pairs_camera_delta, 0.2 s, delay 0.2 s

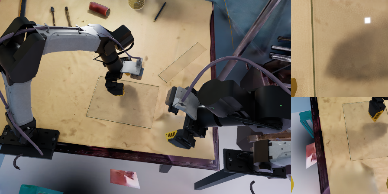R 77 57 612, -69 13 71, 29 -85 44, 93. L -81 -57 897, 30 58 76, -19 82 -55, 93. Camera 820, 2 -45 -89

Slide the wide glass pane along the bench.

R: position x=+0 y=+0 z=+0 grip=+1 | L: position x=-3 y=+13 z=+21 rotation rx=-1.2 ry=-1.2 rz=+0.6 grip=+1
